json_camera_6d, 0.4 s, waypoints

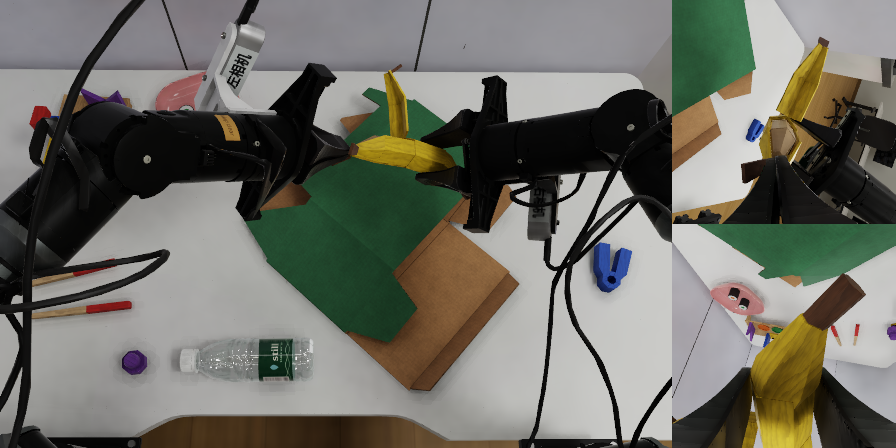R 107 -71 676, -69 2 73, -16 97 -18, 37. L -1 -76 598, 68 -9 73, 46 -72 -52, 0. Camera 856, 1 -39 -92
{"right": {"position": [0.107, -0.071, 0.676], "rotation": [0.709, 0.242, 0.662, -0.160, 0.970, -0.183], "gripper": 0.037}, "left": {"position": [-0.001, -0.076, 0.598], "rotation": [-0.572, -0.691, 0.443, 0.462, -0.717, -0.522], "gripper": 0.000}}

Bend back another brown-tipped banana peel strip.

{"right": {"position": [0.107, -0.070, 0.676], "rotation": [0.709, 0.242, 0.662, -0.160, 0.970, -0.183], "gripper": 0.000}, "left": {"position": [-0.007, -0.065, 0.610], "rotation": [-0.579, -0.695, 0.426, 0.469, -0.711, -0.523], "gripper": 0.000}}
